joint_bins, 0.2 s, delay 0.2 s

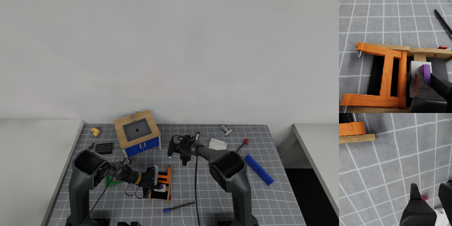R joints 34 117 -70 -20 39 -32, 359 -113 69, 23 -9 -97, 95 -17 24, 34. L joints -30 118 -34 75 -39 -18, 198 31 32, -5 -67 -74, -100 8 0, 10. Camera -78 -27 965, 63 1 -78, 1 -100 0

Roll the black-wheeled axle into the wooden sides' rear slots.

124 131 123 123 127 103 90 119 127 132 101 130 136 0
